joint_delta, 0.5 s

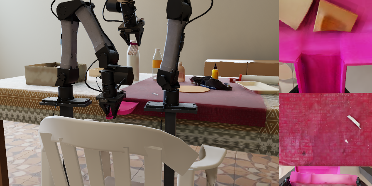R joints 67 80 91 -93 26 75, 154 -41 251, 44 -6 -90, -16 -99 -2, 49. L joints -103 95 37 -33 -9 -95, -26 14 -44, 14 -1 -99, -15 -99 -2, 26. Camera -1063 -323 261, 96 20 -19, 21 -98 0

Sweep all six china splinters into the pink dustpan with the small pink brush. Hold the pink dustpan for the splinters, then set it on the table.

R466474428539506514458 L505495501495464504474
